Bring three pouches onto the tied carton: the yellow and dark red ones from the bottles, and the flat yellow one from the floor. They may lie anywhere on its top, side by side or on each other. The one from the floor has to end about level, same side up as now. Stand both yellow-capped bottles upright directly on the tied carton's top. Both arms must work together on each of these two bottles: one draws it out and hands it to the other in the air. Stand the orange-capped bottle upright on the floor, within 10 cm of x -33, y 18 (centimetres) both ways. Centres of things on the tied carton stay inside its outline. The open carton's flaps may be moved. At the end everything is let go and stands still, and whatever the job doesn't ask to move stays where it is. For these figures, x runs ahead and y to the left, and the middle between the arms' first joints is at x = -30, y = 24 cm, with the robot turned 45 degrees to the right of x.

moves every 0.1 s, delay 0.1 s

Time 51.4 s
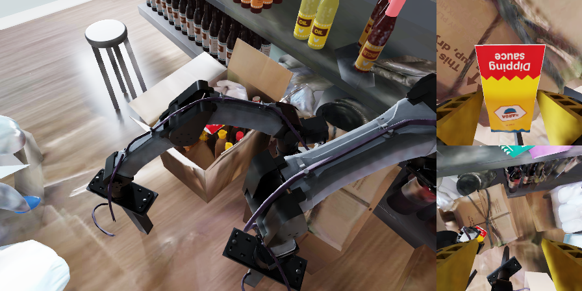C555 R596614318543587525549500413093 L556688354521598495496496400078

L500522503506500503500
L500521503506500503500
L500521503505500503500
L500521503505500502500
L500520503505500502500
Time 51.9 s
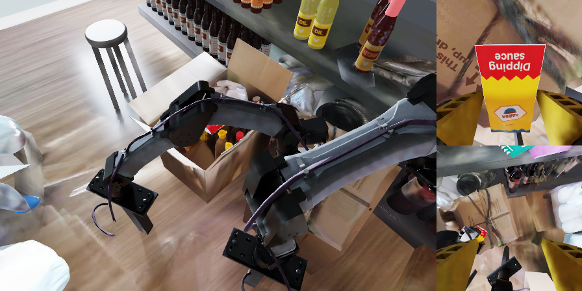C555 R596614318543587525549500413093 L556688354520598495496496400078

L500520503505500502500
L500520503506500502500
L500520503506500502500
L500520503506500502500
L499520503505500502500
L499520503505500502500
L499519502505500503500
L499517502504500503500
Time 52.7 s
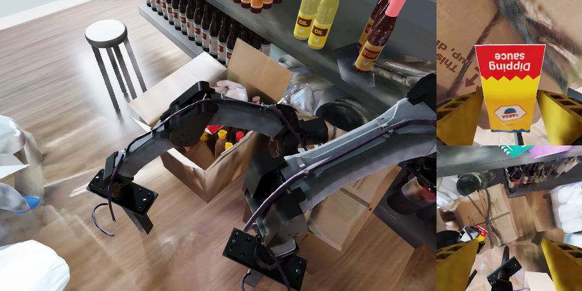C555 R596614318543587525549500413093 L556689354521598496496497400078

L499516502504500502500
L500513502504500502500
L500512503504500502500
L500512503504500502500
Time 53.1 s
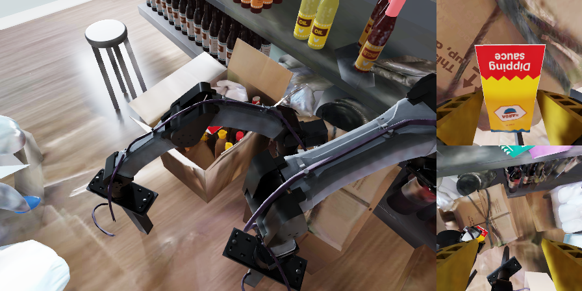C555 R596614318543587525549500413093 L556690354520598496496497400078

L500512503504500502500
L500512503504500502500
L500512503504500502500
L500510502504500501500
L501505501
L502502501
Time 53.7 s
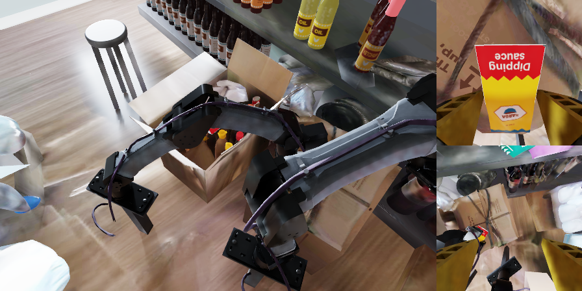C555 R596614318543587525549500413093 L555693354518598499496499400078

L501502501
L501502501
L501502501
L501506501
L501509501
L501509501
L501508501
L501508501500500499515
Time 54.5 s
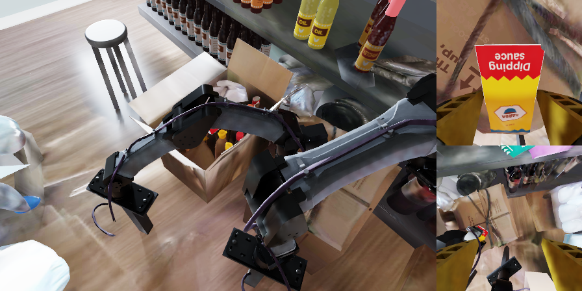C555 R596614318543587525549500413093 L555693354518598499496500400078

L501508501500500499515
L501509501500500500510
L500509498
L500509498
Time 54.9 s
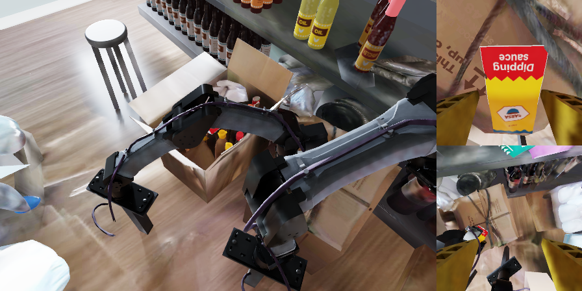C555 R596614318543587525549500413093 L556693356518598501496502400092

L500509497
L500493497
L500478497
L497455499499499500500
L492436500499498500500
L477428504499496498496
L466420508498493496500
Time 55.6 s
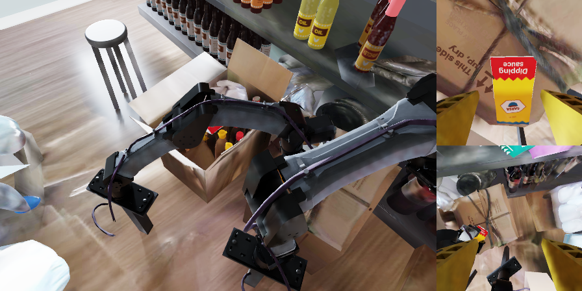C555 R596614318543587525549500413093 L558684356521598501496502400092

L470434506498494496500
L465438513499491492500
L457448518499489492500
L448449524499486491500
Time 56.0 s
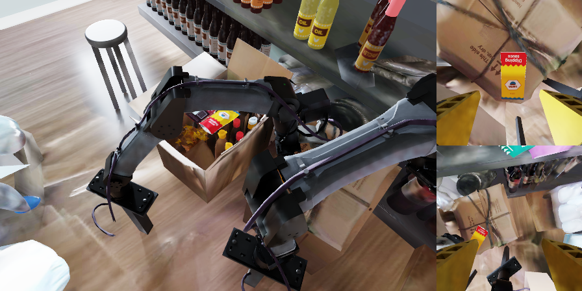C555 R596614318543587525549500413093 L550665357527596503499503400089

L454436529500484485500
L462442531500484484500
L466454530500485486500
L468469529499486490500
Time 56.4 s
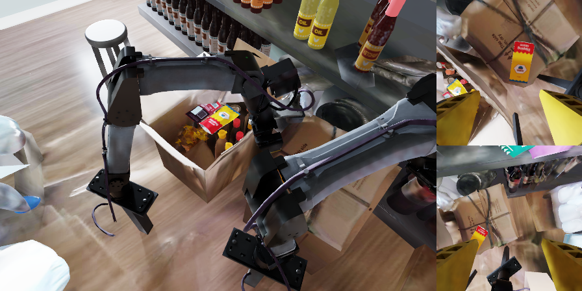C555 R596614318543587525549500413093 L536649366536593508513503401089

L476482520499490494500
L476485522499490494500
L474486525499489494500
L468486532499487494500
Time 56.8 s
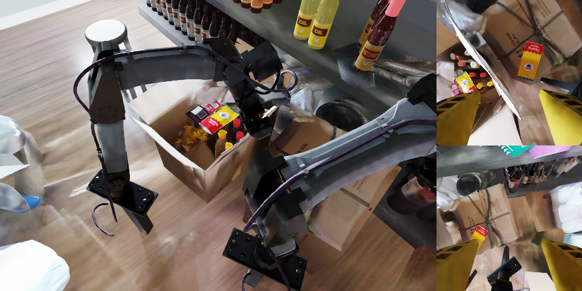C555 R596614318543587525549500413093 L528646374538592512523503403089

L476484525499490494500
L477488525499490495500
L477493525499491496500
L472498531498489497500
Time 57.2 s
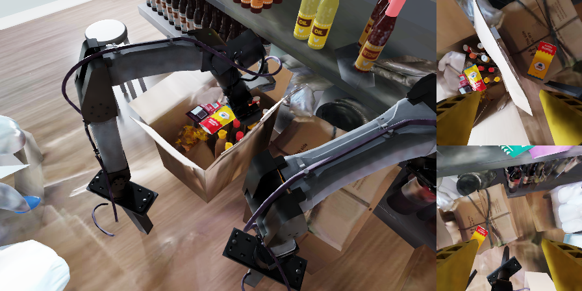C555 R596614318543587525549500413093 L520644384537591517534503406089

L477495524499492496500
L479496522499493496500
L479497522499493496500
L475500528499492497500
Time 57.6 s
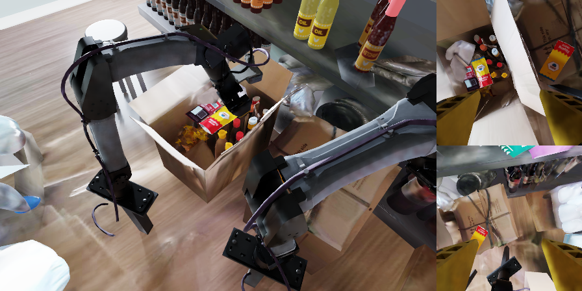C555 R596614318543587525549500413093 L513647394533592520544503410089

L480498522499493496500
L482503520498494497500
L483509519498494498500
L479516524497492499500
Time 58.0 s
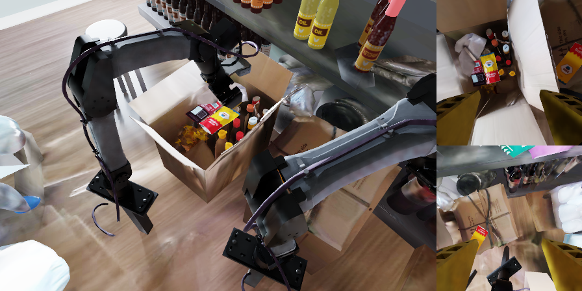C555 R596614318543587525549500413093 L506649403531592523552504415089

L484515519497494499500
L487523517496495500500
L489530516495495501500
L486538518494493502500
